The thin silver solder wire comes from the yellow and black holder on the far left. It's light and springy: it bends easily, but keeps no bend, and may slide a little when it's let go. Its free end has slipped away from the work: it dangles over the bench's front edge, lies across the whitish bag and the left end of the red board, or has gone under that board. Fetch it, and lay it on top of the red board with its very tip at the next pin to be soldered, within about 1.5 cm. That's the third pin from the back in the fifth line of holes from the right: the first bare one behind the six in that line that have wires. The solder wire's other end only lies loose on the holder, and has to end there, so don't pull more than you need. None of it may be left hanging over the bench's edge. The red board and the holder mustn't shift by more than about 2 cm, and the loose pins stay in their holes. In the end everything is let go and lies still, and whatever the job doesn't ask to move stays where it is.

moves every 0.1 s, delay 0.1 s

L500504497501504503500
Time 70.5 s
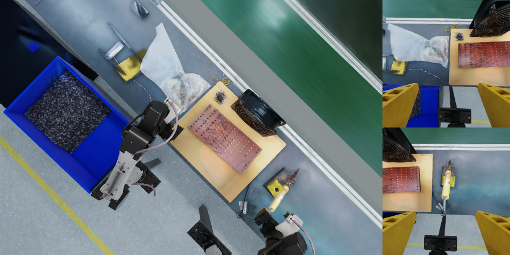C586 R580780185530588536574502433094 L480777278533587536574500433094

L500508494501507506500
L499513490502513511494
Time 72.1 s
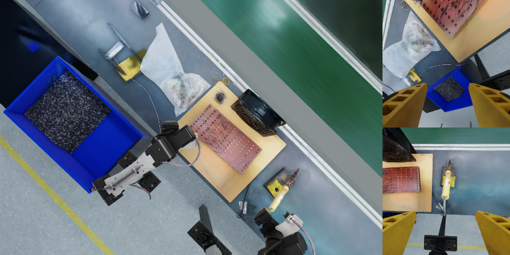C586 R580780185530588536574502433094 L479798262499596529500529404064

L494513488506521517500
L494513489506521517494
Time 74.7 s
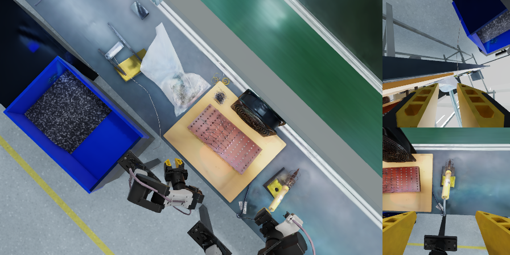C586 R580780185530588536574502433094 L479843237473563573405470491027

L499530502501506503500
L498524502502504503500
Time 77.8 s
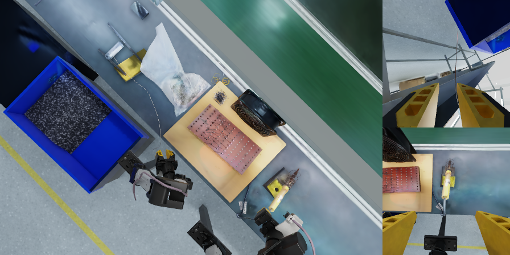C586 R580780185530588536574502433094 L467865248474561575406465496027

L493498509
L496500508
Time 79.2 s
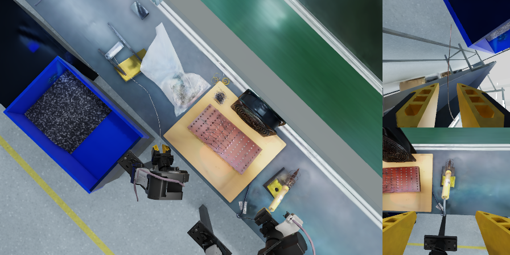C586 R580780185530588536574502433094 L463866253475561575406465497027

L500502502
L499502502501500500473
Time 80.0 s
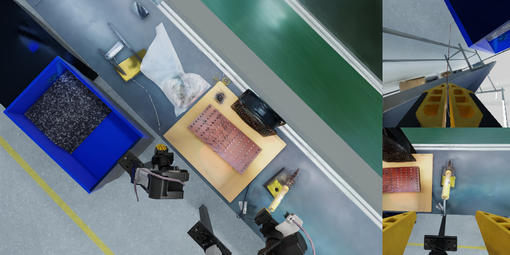C586 R580780185530588536574502433094 L463866254475561575406465497001

L509489490498498498500
L517482482496496494500
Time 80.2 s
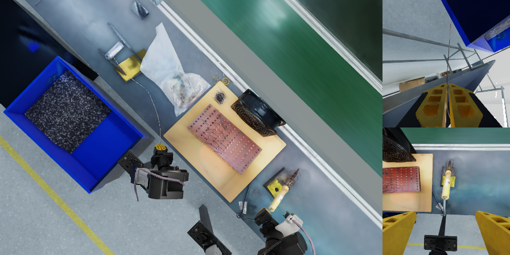C586 R580780185530588536574502433094 L461864254472559576408460496001

L529481475493494488500
L529479474490491485500
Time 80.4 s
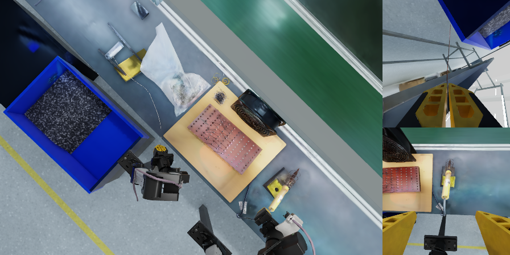C586 R580780185530588536574502433094 L464859252472560575408462497001

L527478476487489485500
L523475482484487484500
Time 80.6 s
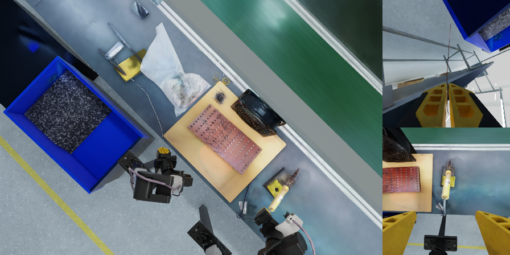C586 R580780185530588536574502433094 L468855249473565571406467494001

L521472487481485483500
L520471492480485483500
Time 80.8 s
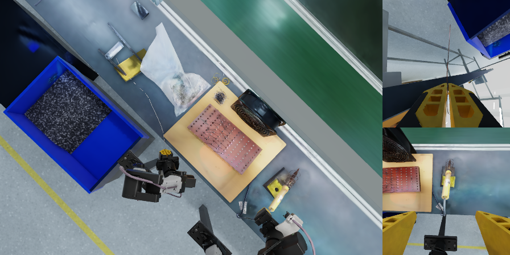C586 R580780185530588536574502433094 L470850248474572564404475489001

L520472493479486484500
L519477494478488486500
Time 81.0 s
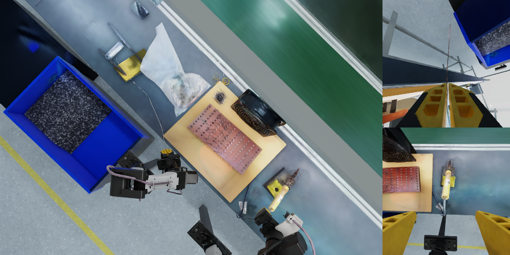C586 R580780185530588536574502433094 L472844249475579556403483482001

L517481495478489486500
L517483495478489485500
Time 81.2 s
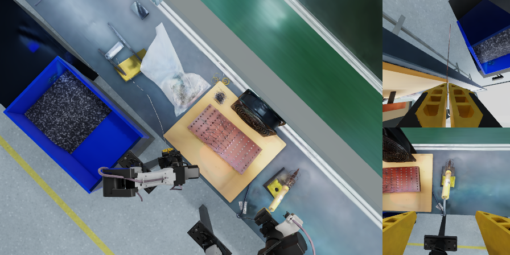C586 R580780185530588536574502433094 L474841250477585547404488475001

L517482495477490485500
L519481496477490484500
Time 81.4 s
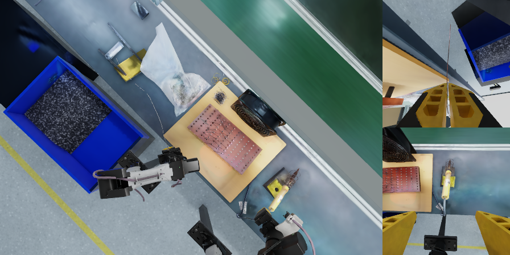C586 R580780185530588536574502433094 L475839251480591537406492468001

L520480496477490483500
L521480495478490482500
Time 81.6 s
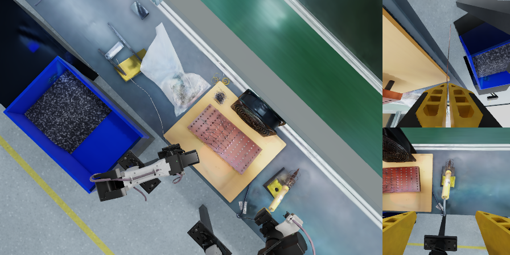C586 R580780185530588536574502433094 L475837252482594530407494463001

L522479495478490481500
L523478495478490480500
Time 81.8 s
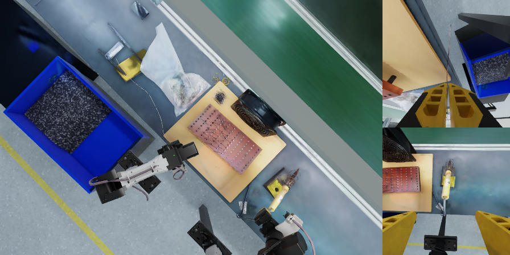C586 R580780185530588536574502433094 L477834254489598517411498455001

L524478496478490480500
L526479497478490479500
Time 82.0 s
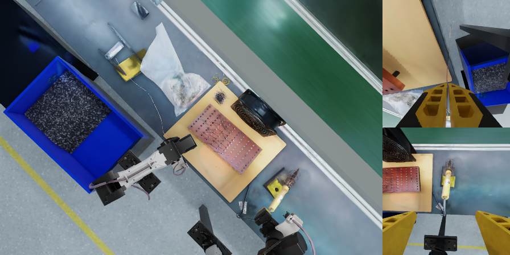C586 R580780185530588536574502433094 L478832255496600508414500448001

L527481497478490479500
L533481501478490480500
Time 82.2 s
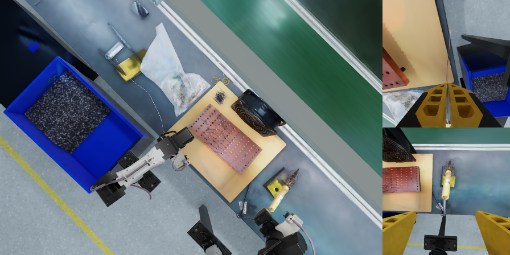C586 R580780185530588536574502433094 L480830256504600499419502442001

L540480505478490480500
L547483511480490480500
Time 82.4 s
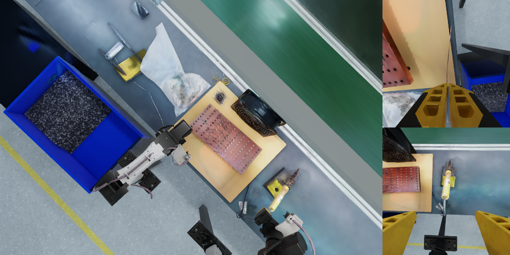C586 R580780185530588536574502433094 L483829258511599490423502436001

L549486513481490480500
L544488510483491483500
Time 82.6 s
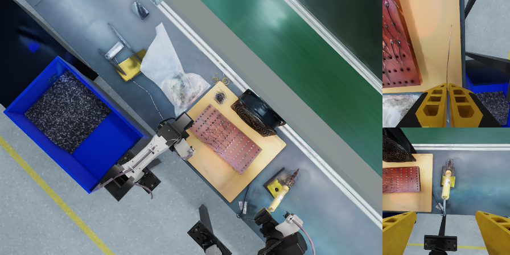C586 R580780185530588536574502433094 L488829261518597482426501433001

L546489513484490483500
L548490516484489482500
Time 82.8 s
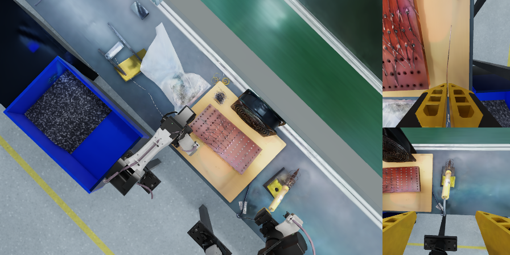C586 R580780185530588536574502433094 L492829263522595478428501430001

L545490515485489484500
L544492514486490485500
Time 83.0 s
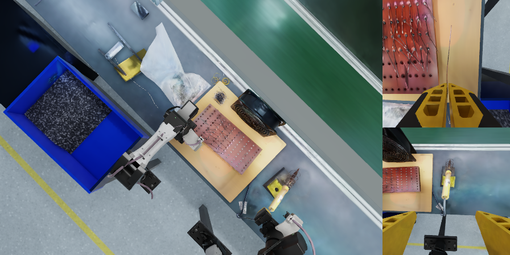C586 R580780185530588536574502433094 L498830266529592474432501427001

L543492514488491487500
L541493514489492488500
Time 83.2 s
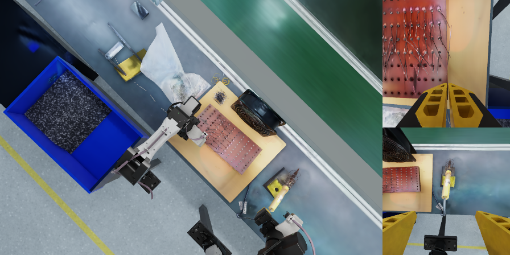C586 R580780185530588536574502433094 L505831270535589471436500423001

L530492508490494490500
L527491507492495491500
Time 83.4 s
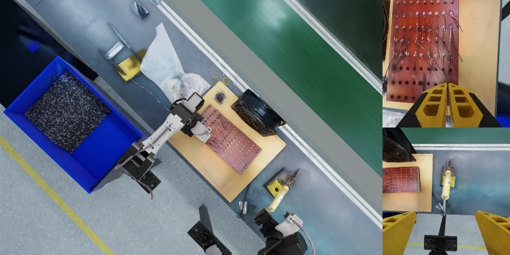C586 R580780185530588536574502433094 L508833272538587469438499421001

L526491507493496491500
L526492508493496491500
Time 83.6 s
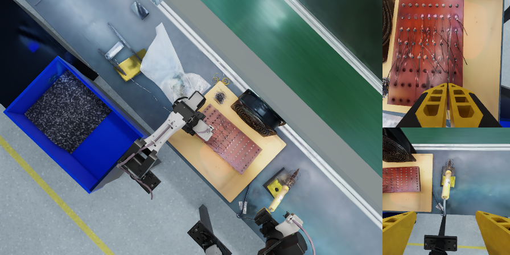C586 R580780185530588536574502433094 L510833273540586468439499421001

L523492506493496492500
L521491505493497492500
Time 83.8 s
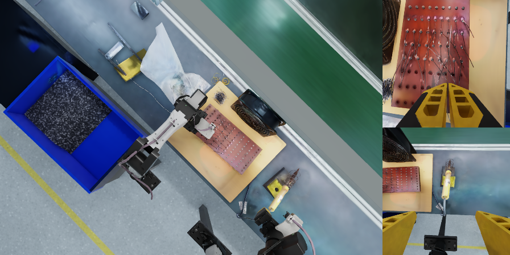C586 R580780185530588536574502433094 L512834274541585467440498420001

L521490505494497492500
L520491505495497493500
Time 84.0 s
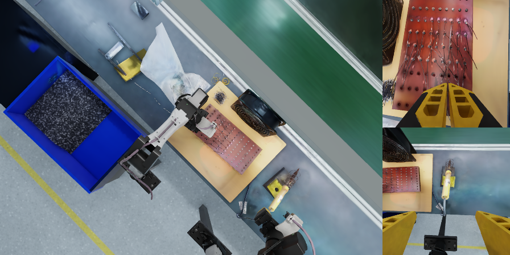C586 R580780185530588536574502433094 L513834275542584466441498420001

L520491505495497493500
L519491505495497493500
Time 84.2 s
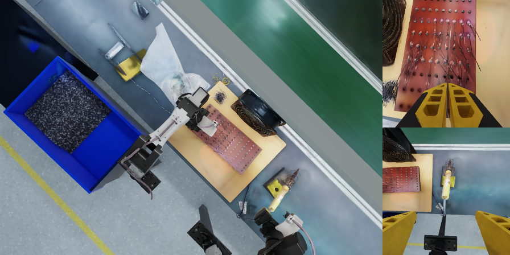C586 R580780185530588536574502433094 L515834276543584466441498419001

L517491503495498493500
L515490501495498494500
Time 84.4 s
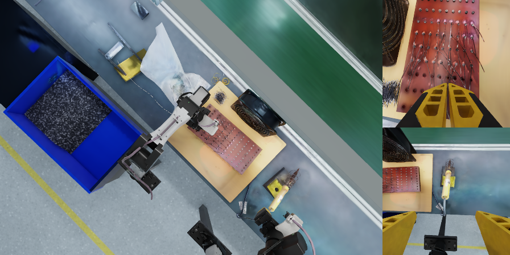C586 R580780185530588536574502433094 L516835276544583466442497418001

L513490500496498494500
L513489500496498494500
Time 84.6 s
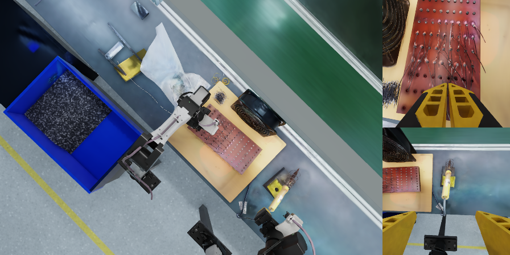C586 R580780185530588536574502433094 L516835277544583466443497418001

L512490500496499494500
L512490500496499494500
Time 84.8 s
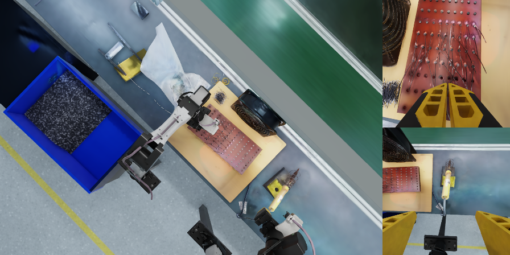C586 R580780185530588536574502433094 L517834277545582466443497418001

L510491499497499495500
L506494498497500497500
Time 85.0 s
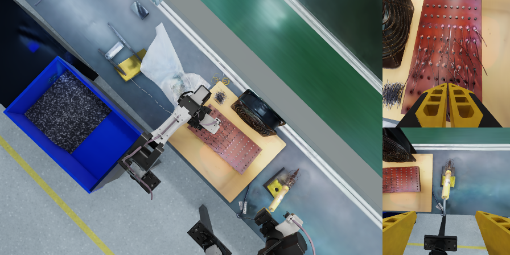C586 R580780185530588536574502433094 L518833277548581465443498418000

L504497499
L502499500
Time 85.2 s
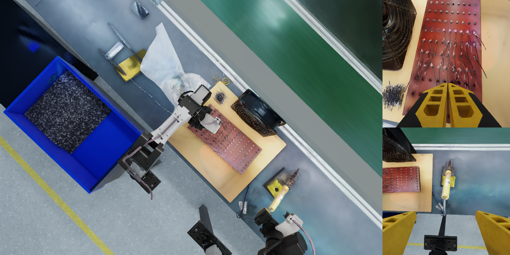C586 R580780185530588536574502433094 L519832277549579464443498418000

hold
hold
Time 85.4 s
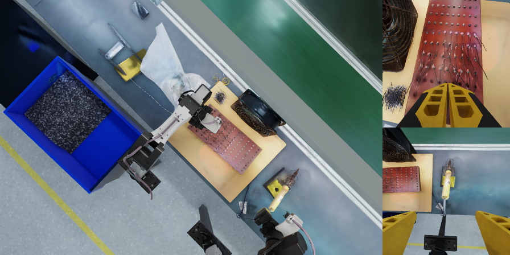C586 R580780185530588536574502433094 L520832277549579464443498418000

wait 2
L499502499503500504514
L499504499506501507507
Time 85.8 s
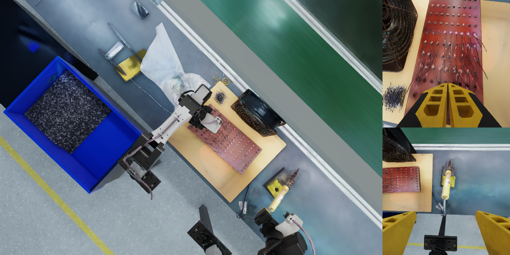C586 R580780185530588536574502433094 L520832277549579464443498418004

L498507500510501512506
L498508498513502517500
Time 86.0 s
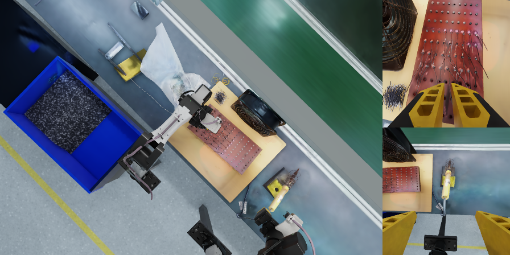C586 R580780185530588536574502433094 L520833277546582466443498418007

L497509499515501520508
L496511502516501521506
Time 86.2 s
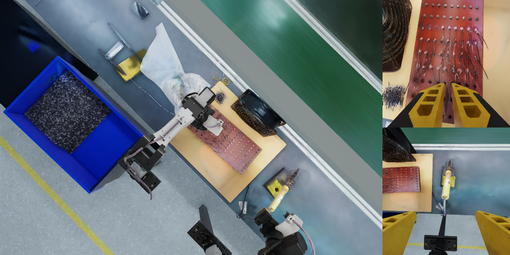C586 R580780185530588536574502433094 L520833276540586468442497419011

L495513504513500517500
L494515505510499512500
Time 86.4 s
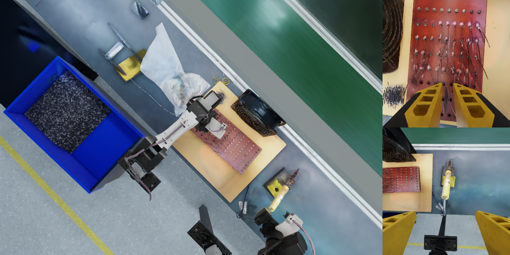C586 R580780185530588536574502433094 L520834275531592475441498420015

L494512505508499509500
L494512503505499506500
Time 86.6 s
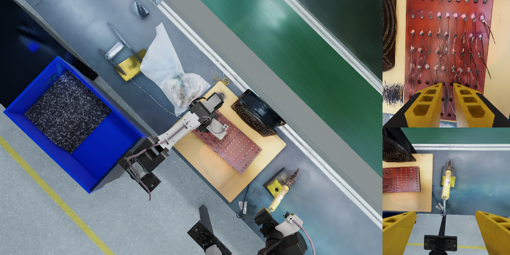C586 R580780185530588536574502433094 L520835276527594477441497419015

L496513501504500505500
L496515499503500504500
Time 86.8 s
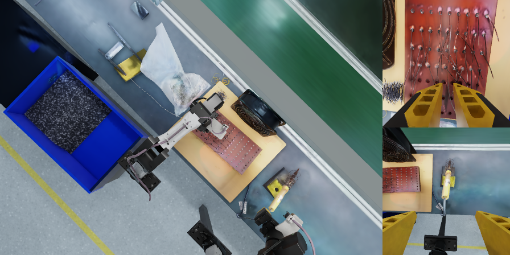C586 R580780185530588536574502433094 L520836277527594479442499419015

L495514497502500505500
L494512496501500505500
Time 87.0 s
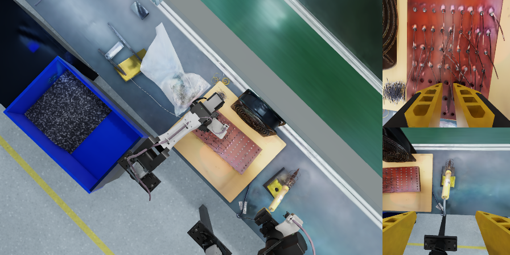C586 R580780185530588536574502433094 L520836277527594480442500419015

L493511496501500505500
L493510496501500504500
